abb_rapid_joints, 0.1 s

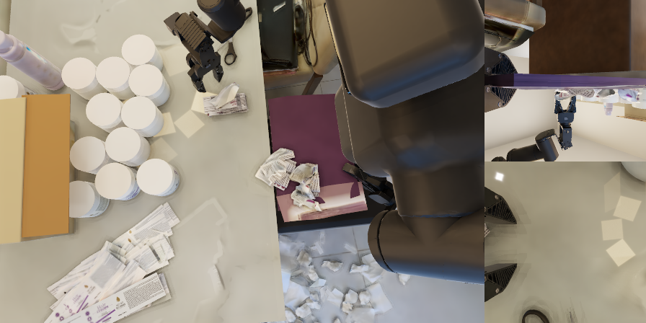R joints -51 -66 84 -121 -160 -24 -66, 318 -246 21, -3 5 -100, -83 -56 0, 51. L joints 53 12 -25 -59 72 -14 -83, -88 60 -11, 78 -62 0, 0 0 100, 10. Camera 249 165 880, -1 -17 -99, -100 7 0
T_ROB_R: MoveAbsJ [-51.0,-66.3,84.5,-121.1,-159.8,-23.6,-65.7], vmax, fine, tool0;
T_ROB_R: g_MoveTo 50.9;
T_ROB_L: MoveAbsJ [52.9,12.2,-25.5,-59.5,72.3,-14.1,-83.1], vmax, fine, tool0;
T_ROB_L: g_MoveTo 10.2;

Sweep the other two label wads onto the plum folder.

T_ROB_R: MoveAbsJ [-48.3,-63.0,83.8,-124.3,-156.3,-25.7,-68.5], vmax, fine, tool0;
T_ROB_R: g_MoveTo 51.6;
T_ROB_L: g_MoveTo 0.0;
